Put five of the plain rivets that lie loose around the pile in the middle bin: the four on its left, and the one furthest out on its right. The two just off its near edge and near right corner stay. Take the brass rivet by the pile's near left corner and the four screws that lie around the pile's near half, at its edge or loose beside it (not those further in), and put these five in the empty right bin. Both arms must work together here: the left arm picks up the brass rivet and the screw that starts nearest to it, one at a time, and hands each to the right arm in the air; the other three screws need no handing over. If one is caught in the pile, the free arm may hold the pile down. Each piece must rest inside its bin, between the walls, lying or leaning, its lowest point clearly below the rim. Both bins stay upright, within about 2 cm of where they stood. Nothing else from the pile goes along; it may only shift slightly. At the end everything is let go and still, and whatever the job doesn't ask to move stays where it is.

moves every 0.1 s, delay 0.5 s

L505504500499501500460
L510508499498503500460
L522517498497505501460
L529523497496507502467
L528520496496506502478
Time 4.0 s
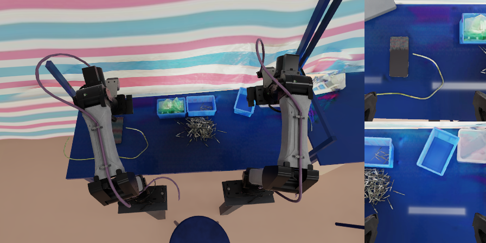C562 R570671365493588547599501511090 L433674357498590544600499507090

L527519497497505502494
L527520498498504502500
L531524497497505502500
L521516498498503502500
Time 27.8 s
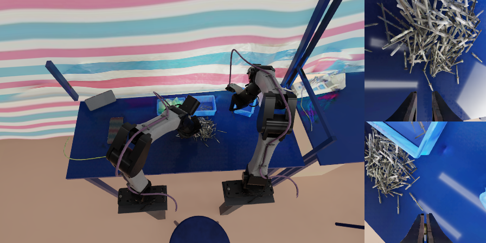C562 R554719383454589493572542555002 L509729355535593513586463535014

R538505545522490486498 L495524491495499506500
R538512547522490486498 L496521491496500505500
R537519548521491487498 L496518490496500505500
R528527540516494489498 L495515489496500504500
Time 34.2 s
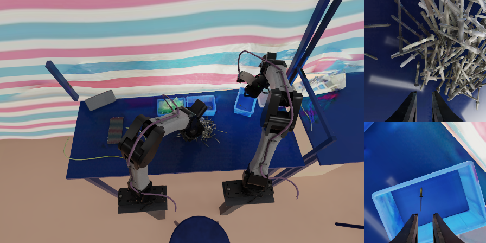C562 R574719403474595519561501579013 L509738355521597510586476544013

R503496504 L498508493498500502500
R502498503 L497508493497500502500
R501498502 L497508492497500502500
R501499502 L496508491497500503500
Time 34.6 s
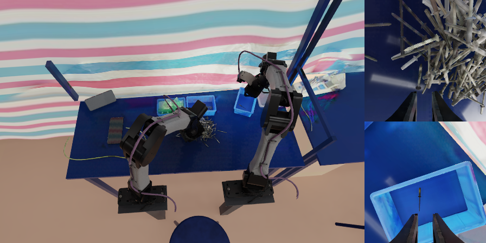C562 R575718404475595520561499579013 L509740354520598509587478545013

R501499502 L496508491497500503500
R501499502 L496508491497500503500
R501499502 L496508491497500503500
R501499502 L495508491497500503500
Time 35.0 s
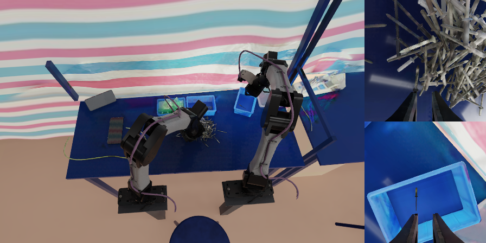C562 R575718405475594522561498579013 L509741355521597509586477545013

R501499502 L495508491497500503500
L495508491497500503500
L495508491497500503500
L495509491497500503500
L495508491497500503500
L496507493497500503500
L496506495498500502500
L497506496
L497505496
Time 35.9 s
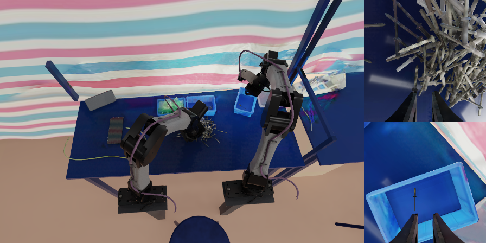C562 R576717405475594523561497579013 L510741355521597509586477545013

L496505495
L496505495498500502500
L496505495498500502500
L497505496
L497505496
L497505496
L497505496
L496505495
L496506494
L496506494
L497505495
L498503497
L498502498
L498502498
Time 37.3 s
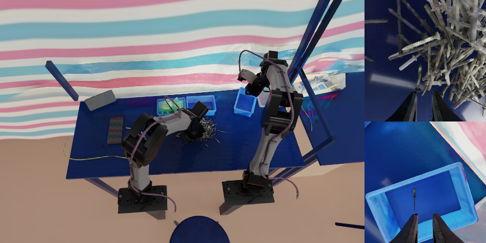C562 R576717405476594523561497579013 L509742354520598508587478545013

L498502498
L498502498
L498502498
L499502498
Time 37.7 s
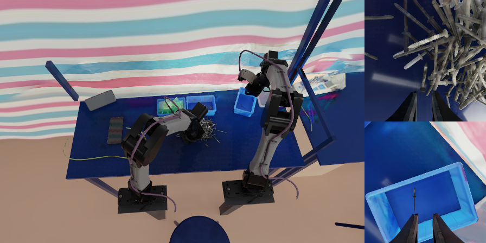C562 R576717405476594523561497579013 L509743353519598508587479545013

L499502498
L499502498
L498502498
L499502498
L499502498
L499502499
L499502499
L499502499
L499502499
L499502498
L499501499
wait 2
L499503499
L499505499499500501500
L498507498
L498508498498500502500
L498507498
L498507498498500502500
L500500500500500500500
hold
L500499500
L500498499
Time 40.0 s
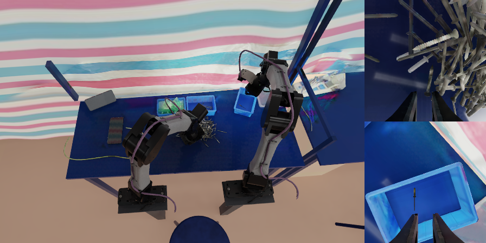C562 R576717405476594523561497579013 L508745352518598506587481546013

L499497499
L499496499
L499496499
L499495499
L499494499
L499493499
L499493499
L498494498500500500486
L498495498499500501486
L498496498
L498497498
L498496498
L499495499
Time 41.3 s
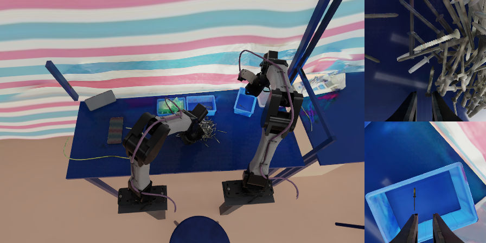C562 R576717405476594523561497579013 L508745352518598506587481546009

L497497498500508500497
L495498498500516500497
L494499496500523500497
L493498493499528500497
L492498491499523500497
L492498488498517500497
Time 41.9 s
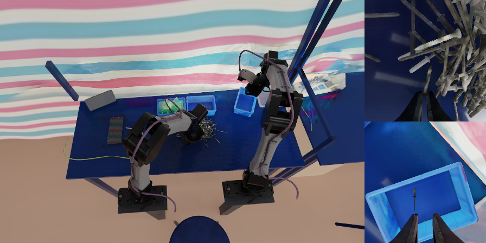C562 R576717405476594523561497579013 L508745352518598506587482545004

R497500496499501501506 L493498486498511500497
R495500493497502502506 L493497484497506500497
R487499484492504505500 L494497483497504500497
R479498475488506507500 L495496483496503500497
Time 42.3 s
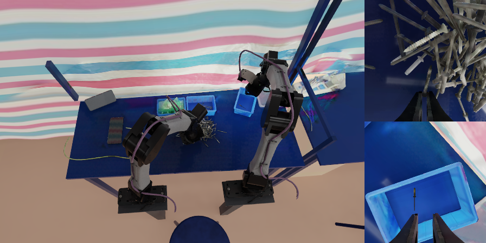C562 R576717405476594523561497579013 L507745352518598504594481527004

R470497465484509511500 L496493485497502500497
R464495459481510513500 L497489487497502500497
R468494465485508511500 L497489489497502500497
R468490463485508511500 L499482492498503495497
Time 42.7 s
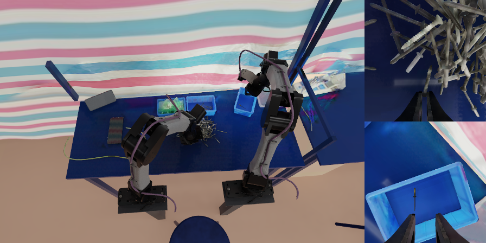C562 R576717405475594522562498578019 L506745351519598504596481518004

R466487461484510512500 L501475495499504490497
R472488466487508510500 L502476496500504490497
R469488464485508511500 L505470497500506486497
R466489460483509512500 L507466497499508482497
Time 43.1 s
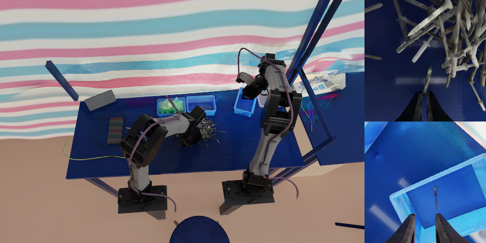C562 R570718399470595512569513571019 L505745348517598502597483518004

R471490465486507510500 L505471497499507484497
R468488462485508511500 L509472497500508481497
R467487461484509512500 L512475495499510479497
R472488467487508510500 L511479496500508482497
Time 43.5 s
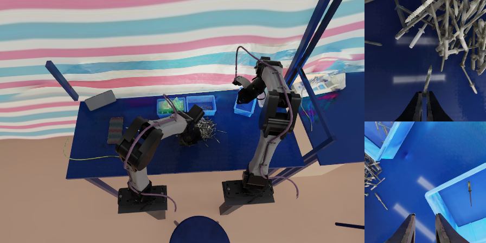C562 R564717391462593503573527563019 L506740347523597501596477515004

R470487464485508511500 L515477500502509479497
R467487462483509513500 L518476501503510475497
R472488466486507511500 L515479502503508479497
R469487464484508512500 L517477503503509477497
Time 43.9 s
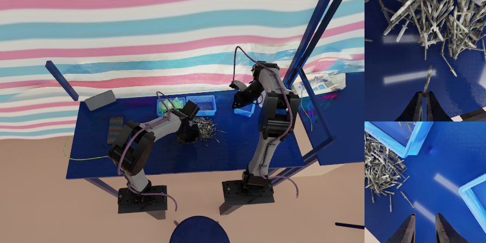C562 R557717383455589495575541552019 L507734347536593499593464511004

R467487463483510512500 L521475503504510474497
R465488459480511514500 L523475503504510472497
R464488460479512515500 L523476502504510471497
R465492466481512514500 L520478502504509476497
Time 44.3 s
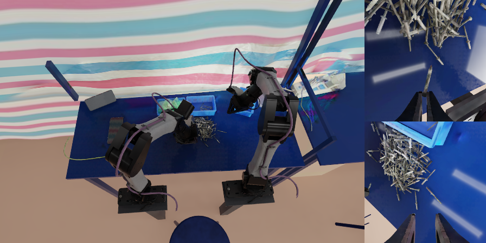C562 R550716375446583487575554539019 L510732345550587495587451507004

R466494471484510512500 L516481502504507481497
R469496477488508511500 L511484503504506486497
R476495485492506509500 L508488502503504489497
R481497489494505507500 L505490502502503492497
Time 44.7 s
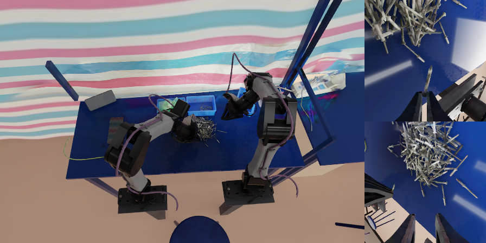C562 R542715366437575480571566522019 L514729346565576491576435502004

R483497491495505506500 L504492502502503493497
R484499491495504506500 L503492502502503494497
R485498491495503506500 L503492502502502494497
R489496492497502505500 L502492502502502494497
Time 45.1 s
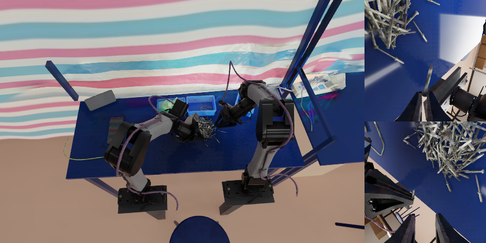C562 R533716359428565475566575504019 L518726346574566490566425497004

R489498491498501504500 L502492502502502495497
R489499490498500503500 L502492502502502495497
R488500490498500503500 L502492502502502495497
R490498491 L502492502502502495497
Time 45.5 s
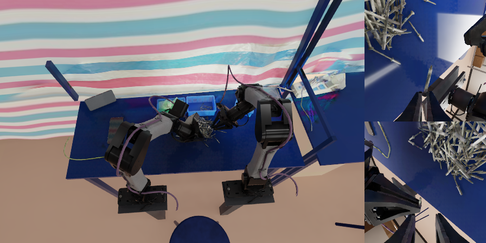C562 R530718358424561476563577497019 L519726346575565489565424496004

R492497491 L502492502502502495497
R494495492 L502492502502502495497
R495495492 L502492502502502495497
R495494491 L502494502501501496497
